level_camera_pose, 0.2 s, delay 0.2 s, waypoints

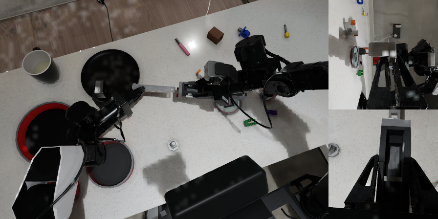R 99 592 259, -79 61 7, 9 0 100, 34. L -64 604 263, 76 -2 65, -2 -100 -1, 6. Camera 718, 0 95 32, 100 0 0
R525648315421561507509500600034 L484651316576498565498400499006

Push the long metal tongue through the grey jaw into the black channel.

R525648315422562507509500600000 L485652316576500565499400500000
